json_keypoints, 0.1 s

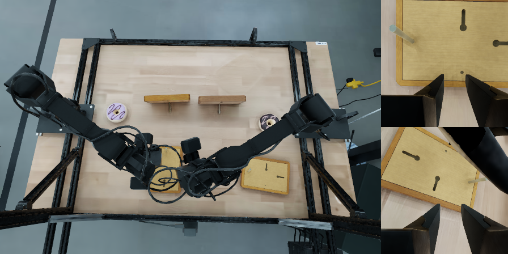R -185 23 86, 21 56 -80, 89 23 39, 22. L -180 146 48, -1 -31 -95, -100 0 1, 23. Camera -299 -6 884, 30 1 -95, 2 -100 -1
{"right": {"points": [-210.3, -44.2, 182.4, -204.3, 17.6, 77.5, -166.5, 27.5, 94.1]}, "left": {"points": [-178.4, 183.2, 161.6, -201.5, 145.6, 48.0, -158.5, 145.4, 47.4]}}

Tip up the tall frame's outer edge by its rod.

{"right": {"points": [-228.5, -46.8, 184.2, -217.3, 19.5, 82.0, -175.7, 29.4, 104.3]}, "left": {"points": [-165.4, 176.6, 162.0, -191.3, 140.7, 47.8, -142.7, 140.5, 47.2]}}
